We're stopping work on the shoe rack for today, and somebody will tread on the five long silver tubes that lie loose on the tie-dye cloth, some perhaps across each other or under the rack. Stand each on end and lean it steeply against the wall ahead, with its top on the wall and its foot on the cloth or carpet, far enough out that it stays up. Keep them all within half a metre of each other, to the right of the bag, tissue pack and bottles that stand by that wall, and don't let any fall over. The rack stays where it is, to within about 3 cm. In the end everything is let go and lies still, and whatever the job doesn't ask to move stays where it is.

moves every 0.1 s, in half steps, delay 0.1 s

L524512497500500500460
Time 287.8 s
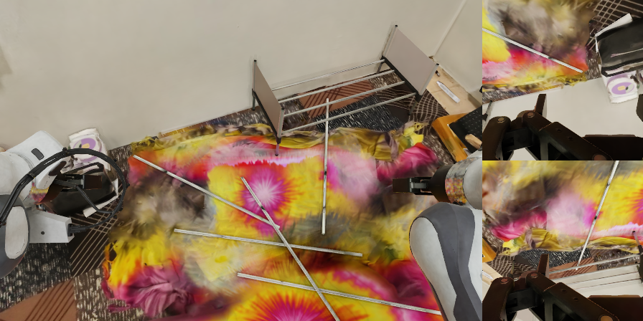C557 R592659336502588548400501504088e572615187 L413658341504588547400503503089e419615191

L551522493497498500460
L577532489494496500460
L594536488493496499466
L598538486491494498480
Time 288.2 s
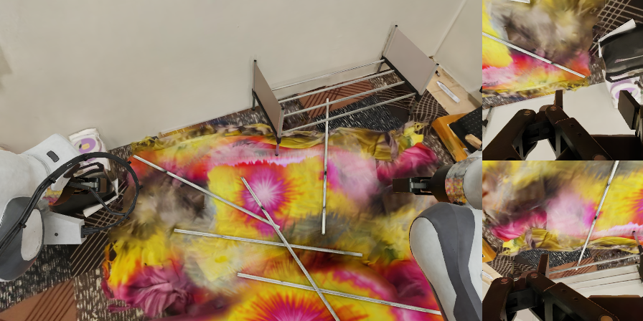C557 R592659336502588548400501504088e572615187 L418662340502589545400502502053e419615191

L573528488495496496490
L573528488493494496500
L577530489488492495500
L590536487483490496500
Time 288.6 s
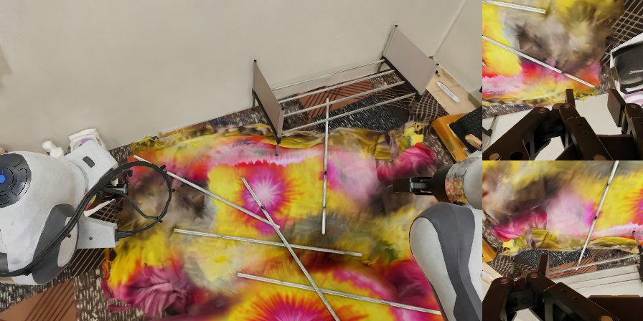C557 R592659336502588548400501504088e572615187 L431667338501591541400502498038e419614192

L572530490484492497500
L573530491483492496500
L579528491481490494500
L591530488478490495500
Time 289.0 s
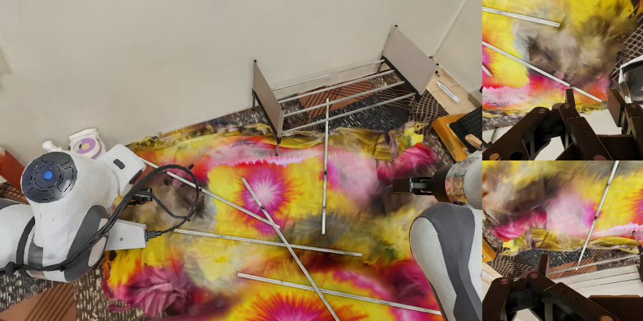C557 R592659336502588548400501504088e572615187 L441674337499594535400502494038e419610195

L575520492483492496500
L577522492483492496500
L582526490481490494500
L593532487478490495500
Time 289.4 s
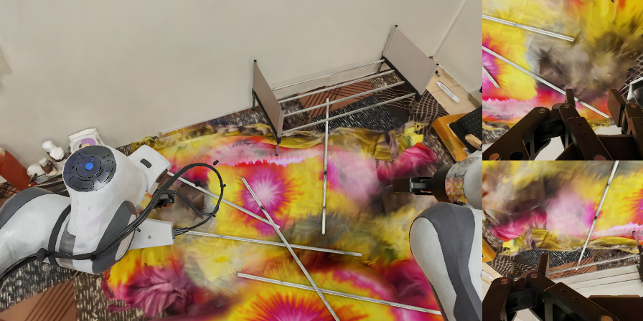C557 R592659336502588548400501504088e572615187 L450678336499596529401502490038e420606200

L576522491483492496500
L579524491480492496500
L583526489478490495500
L594532485477488493500
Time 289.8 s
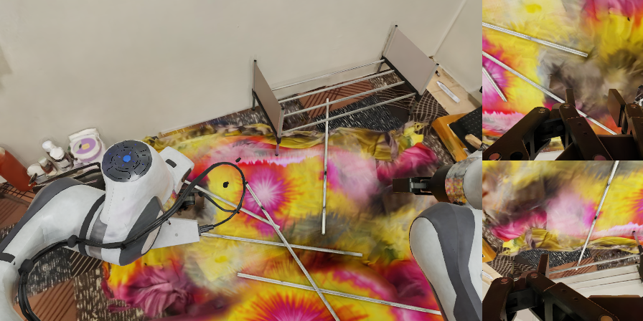C557 R592659336502588548400501504088e572615187 L460683334498598521401501486038e422601207

L577524489481490494500
L580528489481492494500
L583530489480490493500
L594534485478488492500
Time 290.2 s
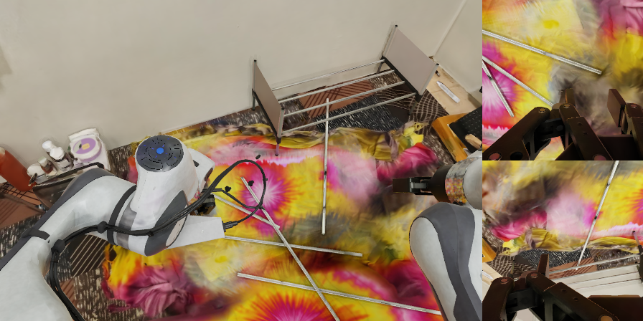C557 R592659336502588548400501504088e572615187 L470688333499599513402501481038e425596216

L577524489481490494500
L580528489481492494500
L584530490480490493500
L594536485478488492500
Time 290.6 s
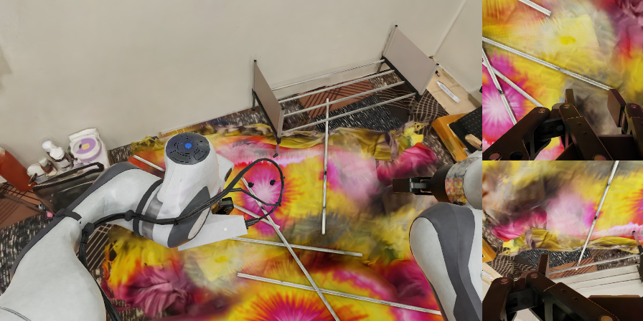C557 R592659336502588548400501504088e572615187 L480693331500600505403501476038e427592225

L577528489482490493500
L580530492482490493500
L585532493481490492500
L594538491479488490500
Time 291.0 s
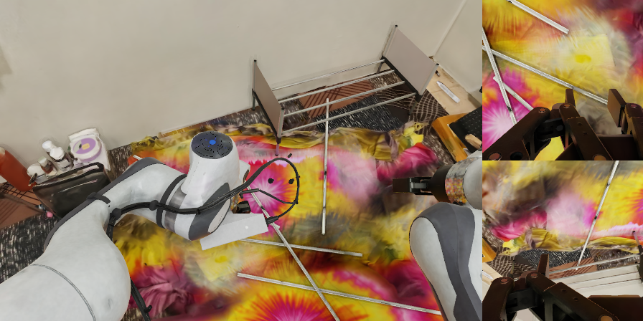C557 R592659336502588548400501504088e572615187 L491699329501600495404500472038e430589237

L579530494484490491500
L582534496485490490500
L586538494483488489500
L594542491482486490500
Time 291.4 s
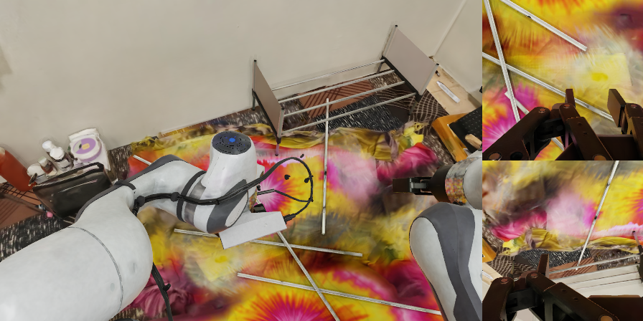C557 R592659336502588548400501504088e572615187 L499705327504599489405500468038e433588247

L577532492484490491500
L582536493484490491500
L586540494482488490500
L593546492481486489500
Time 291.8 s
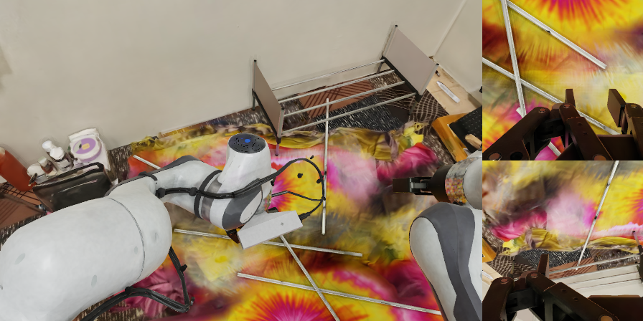C557 R592659336502588548400501504088e572615187 L509711326507598482407500464038e435589258

L579536494485490490500
L579540494485490490500
L582542493483488489500
L589548491481488489500
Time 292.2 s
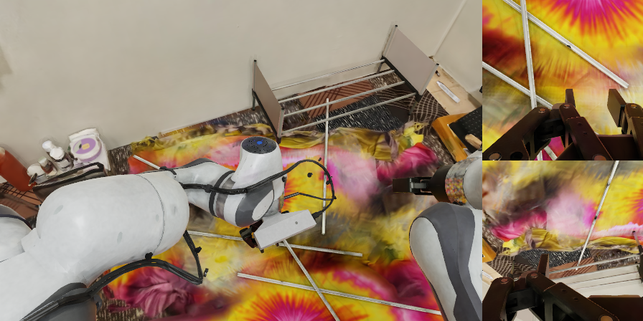C557 R592659336502588548400501504088e572615187 L520718325511596474409500459038e438592272

L575536492485490490500
L576544494487490491500
L577550492487490491500
L579554494487490491500
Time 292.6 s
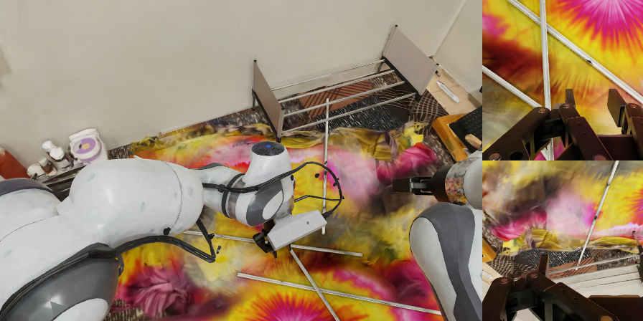C557 R592659336502588548400501504088e572615187 L527725324515594469410500456038e441595281

L568546494490492494500
L554546498491492495500
L541542504495494496500
L532540506
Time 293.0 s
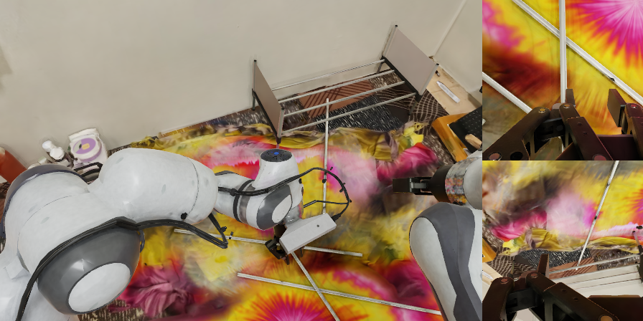C557 R592659336502588548400501504088e572615187 L536732321519591464412500453038e445601290

L526534506
L520528507
L519524508
L516520509502498501500
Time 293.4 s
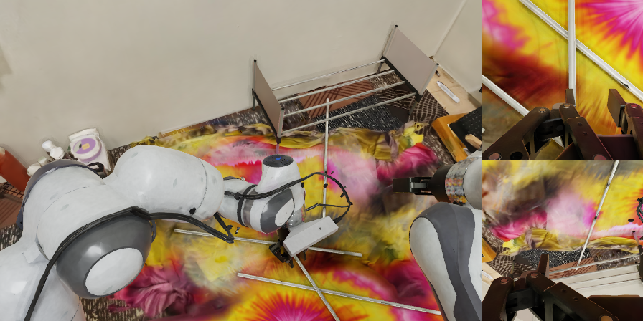C557 R592659336502588548400501504088e572615187 L539738321521590462412501452038e447604295

L515520510
L514520512
L514522512
L511516509
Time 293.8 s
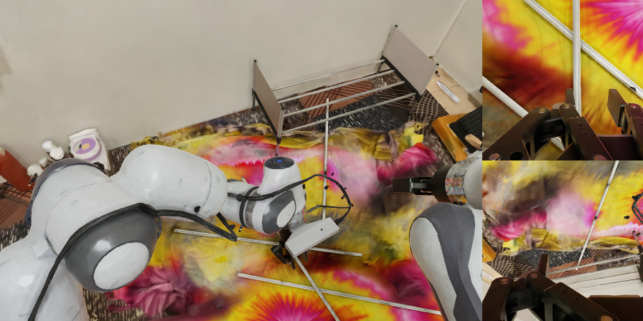C557 R592659336502588548400501504088e572615187 L540740321522590462413500452038e448606297

L508512509
L507506511
L505502512
L504502511
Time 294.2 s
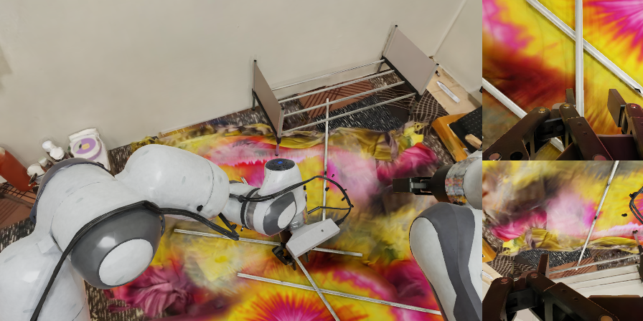C557 R592659336502588548400501504088e572615187 L541742321522590461413500451038e449607298

L504502511
L502504510
L502504510
L502504510
L502504510
L504502508
L505502507
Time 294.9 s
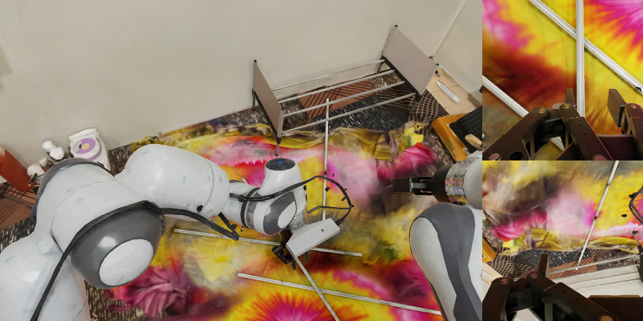C557 R592659336502588548400501504088e572615187 L541742321521590462413500451038e449607298

L503502505
L502502504
L502502504
L502502504
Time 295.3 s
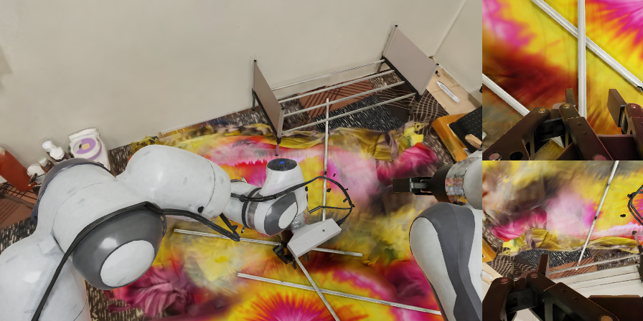C557 R592659336502588548400501504088e572615187 L541742322521590463413500452038e449607298

L502502504
L502502504
L502502504
hold
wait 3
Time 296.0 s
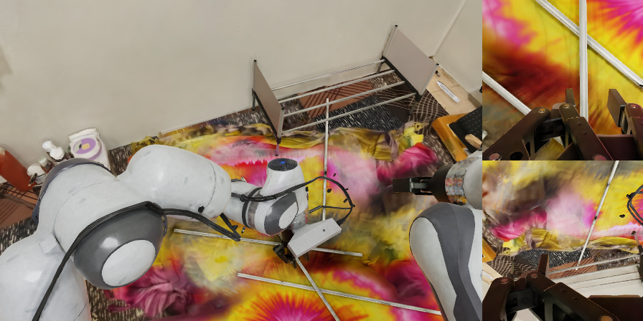C557 R592659336502588548400501504088e572615187 L541742322521591463413500452038e450607298

hold
L502504501
L503510503
L506514502
L506518502
L506520502
L504516501
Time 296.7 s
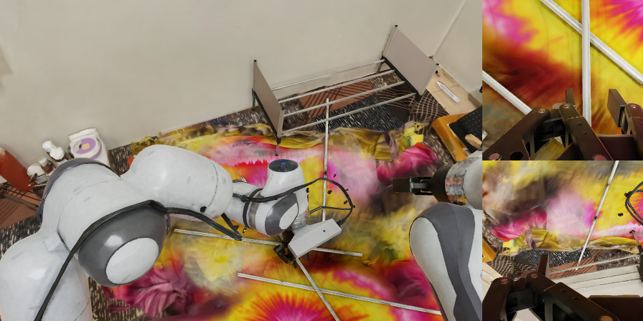C557 R592659336502588548400501504088e572615187 L542744322521591463413500452038e450608299

L504516501
L504516501
L503514503
L503516503
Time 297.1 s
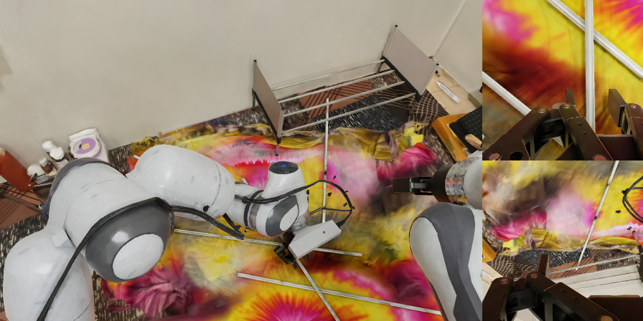C557 R592659336502588548400501504088e572615187 L542747323521591463413500452038e451610300

L502518501
L502516501
L501514498
L501512498
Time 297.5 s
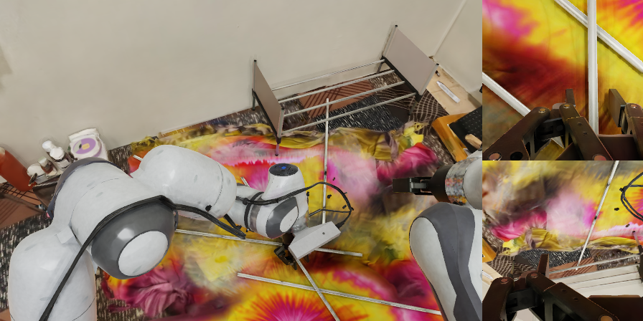C557 R592659336502588548400501504088e572615187 L542749323521591463413500451038e452612302

L500512500
L500512500
L500514500
L500518500
L500522500
L500500500
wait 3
L500500500500500500462
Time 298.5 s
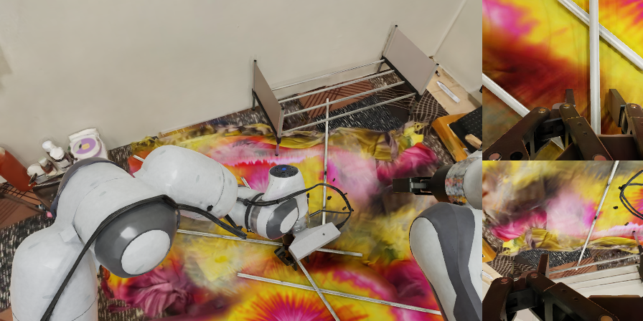C557 R592659336502588548400501504088e572615187 L543750323521591463413500451038e453612302

L500500500500500500462
L500500500500500500462
L497504497500500500477
L497504497500500500492
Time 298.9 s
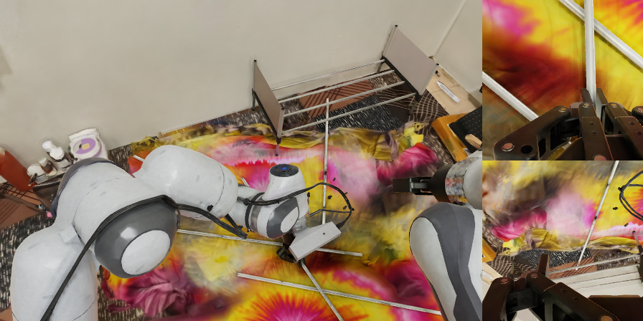C557 R592659336502588548400501504088e572615187 L543750323521591464413500451008e453612302

L497504497500500500492
L497504497500500500492
L497504497
L497504497
L497504497
L493480502
L489458509
L470420532503500503492
L452384556509502505492
L430360580517504511492
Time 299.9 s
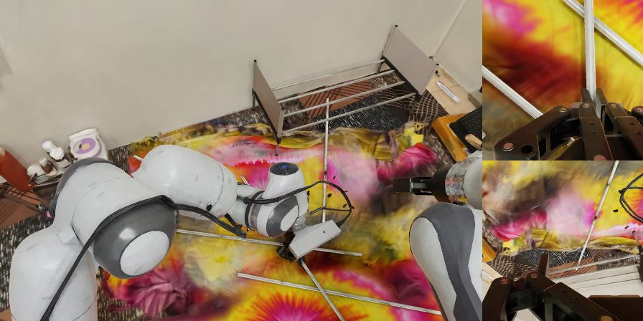C557 R592659336502588548400501504088e572615187 L542748325521591464413501451008e452611301

L437384562515504510492
L429388563522504514492
L422396567529506519492
L410398578533506523492
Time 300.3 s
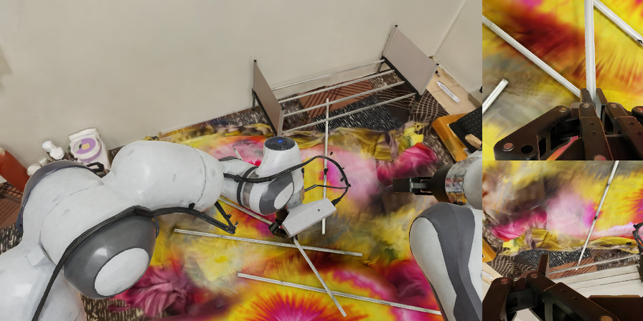C557 R592659336502588548400501504088e572615187 L534731339516596475412502453008e446603292

L401394589537504524492
L400392593540504524492
L409402583536504523492
L417414566530502520492
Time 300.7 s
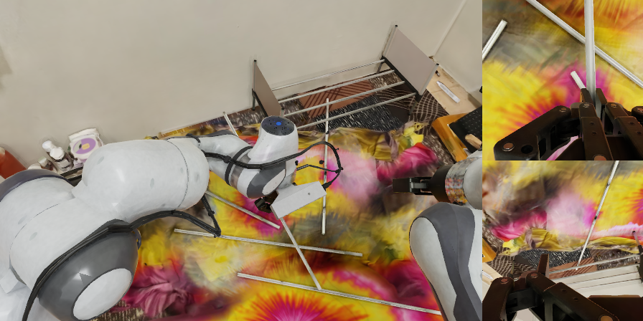C557 R592659336502588548400501504088e572615187 L524720354506600493410502456008e443598286

L427426556527502518492
L443444536520502514492
L443448536520502514492
L441448542521502515492
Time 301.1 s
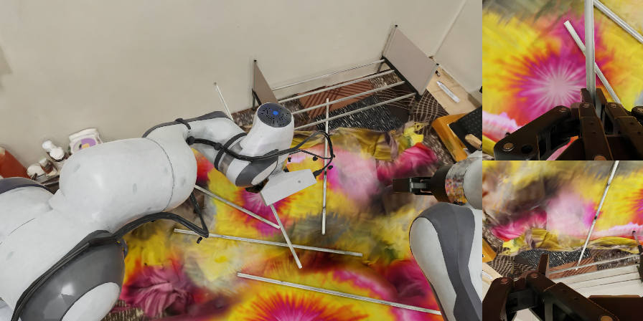C557 R592659336502588548400501504088e572615187 L516711365499600507410502458008e441595282

L435442552524500515492
L447446541519500511492
L446444546521500510492
L445442553525502511492
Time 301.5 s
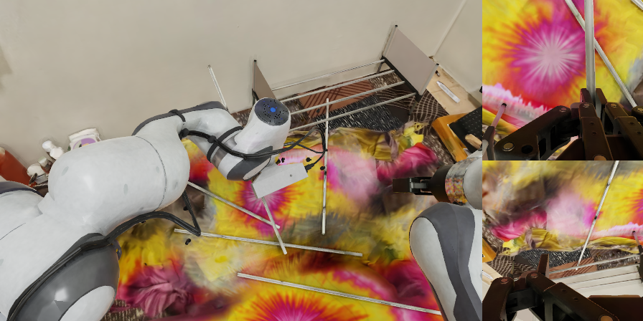C557 R592659336502588548400501504088e572615187 L509707372493598517409501459008e439594280

L440440562527502512492
L450448547521500510492
L450448549521500510492
L446448557523502509492
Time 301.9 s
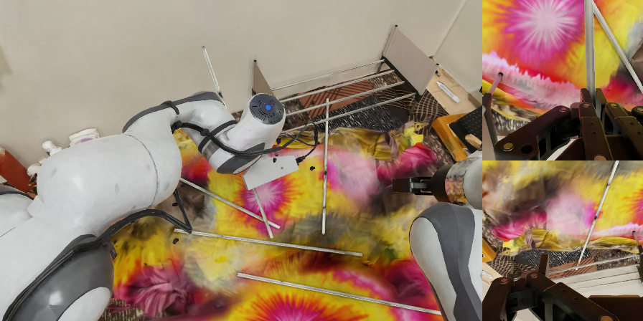C557 R592659336502588548400501504088e572615187 L502702381489595528408501460008e438594279

L443444567528502510492
L449450554522500508492
L448450555522500508492
L445448561523500509492
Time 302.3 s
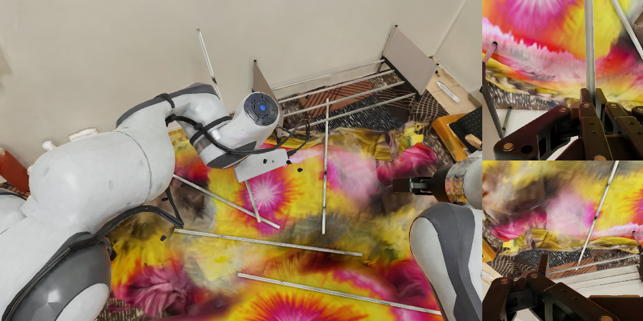C557 R592659336502588548400501504088e572615187 L496697390485591539407501462008e437593279

L439444572528500510492
L448450558522500508492
L447452560522500508492
L446452567523502509492
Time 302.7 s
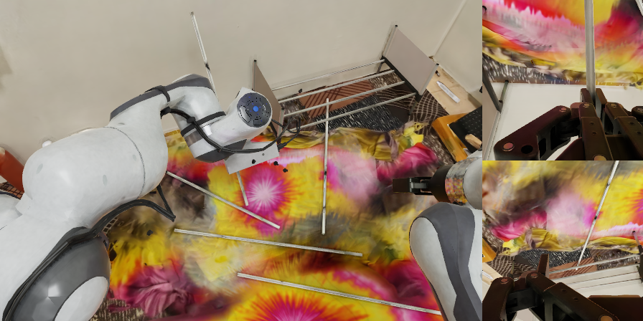C557 R592659336502588548400501504088e572615187 L490693400482585549407501464008e436593279

L441452576526502509492
L451460564520500507492
L452464566520500507492
L451468576520500507492
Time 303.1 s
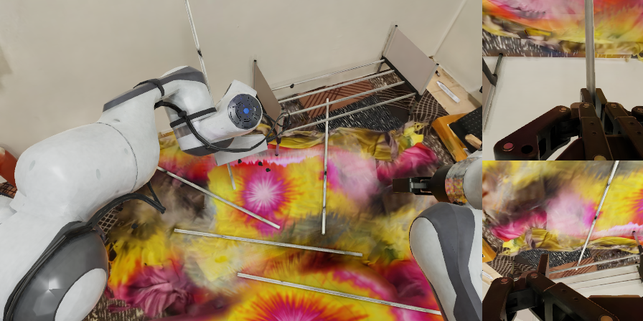C557 R592659336502588548400501504088e572615187 L483688408479578559406500466008e435594280

L449468588523500507492
L457474576519500506492
L455480580516498503492
L454482585513498503492
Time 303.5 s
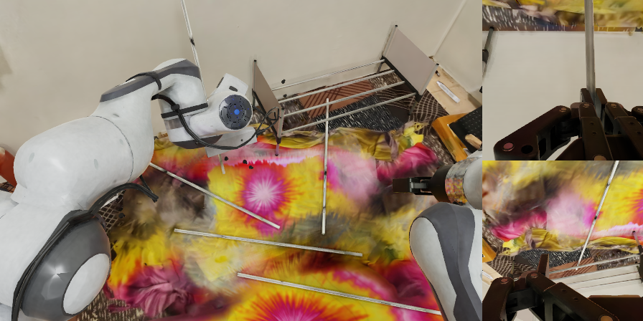C557 R592659336502588548400501504088e572615187 L476685418477571566406500467008e434595283

L449482594513498503492
L458484580509498502492
L461500577507498501492
L469510571
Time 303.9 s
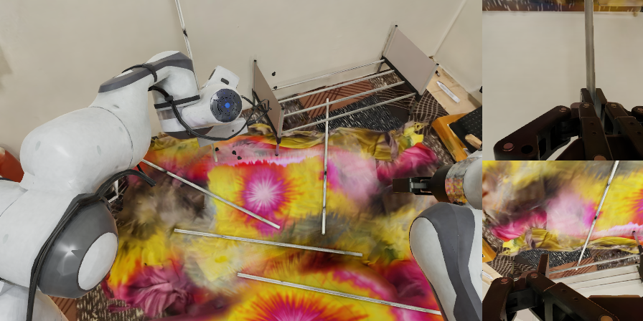C557 R592659336502588548400501504088e572615187 L471685428476568569406500466008e435597289

L474510559
L480516548
L485518537
L487510528
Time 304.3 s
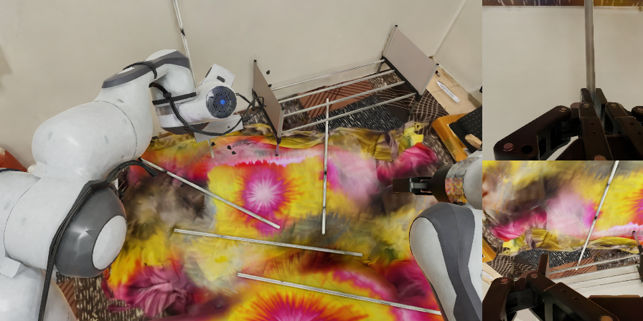C557 R592659336502588548400501504088e572615187 L468690434475568569406500467008e435600294

L488508521
L487504518
L489498517
L489498517
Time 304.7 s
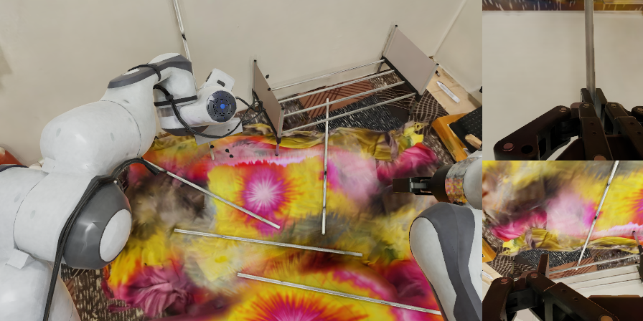C557 R592659336502588548400501504088e572615187 L468694435476568569406500467008e436602297

L489498517
L490498515
L488502514
L488506514
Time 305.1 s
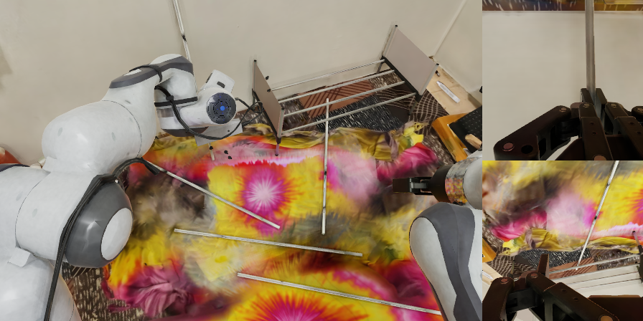C557 R592659336502588548400501504088e572615187 L468695435476567570406500467008e436603297

L490506512
L490508512
L490508512
L490508512
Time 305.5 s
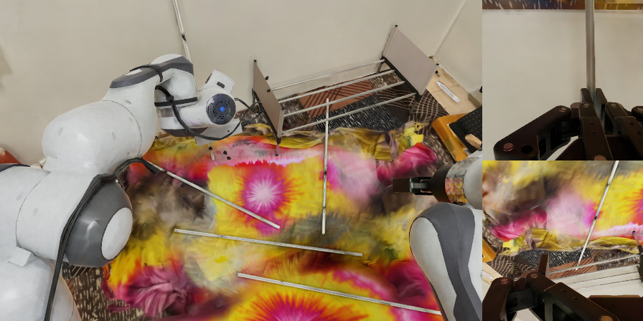C557 R592659336502588548400501504088e572615187 L468695436476567570406500467008e436603297

L490508512
L491508511
L491508511
L491508511
L491508511
L491508511
L491508511501498498540
L491508511501498498540
L489508509501498498540
L489502509501498498531
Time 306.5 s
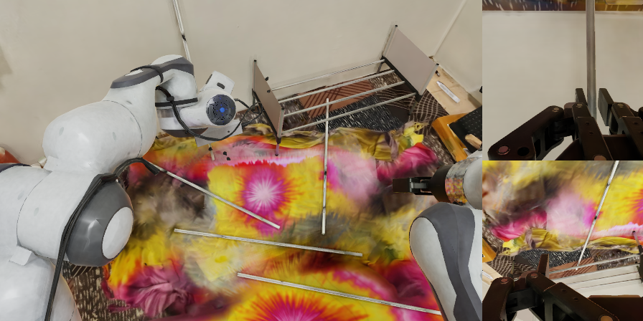C557 R592659336502588548400501504088e572615187 L468697435476567570406501467031e436603298

L493482502503498500519
L495466493503498500507
L502448470
L506432447
